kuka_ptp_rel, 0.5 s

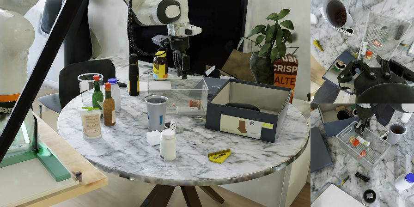R joints 9 33 -7 -100 -4 137 28, 678 12 167, 4 -11 -99, 38 92 -9, 57. Camera -216 -1016 596, 55 75 -38, 81 -59 0

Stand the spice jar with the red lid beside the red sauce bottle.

PTP_REL {A1 0.10, A2 4.34, A3 -0.99, A4 6.66, A5 1.24, A6 -1.95, A7 4.50}
GRIP(57.0)
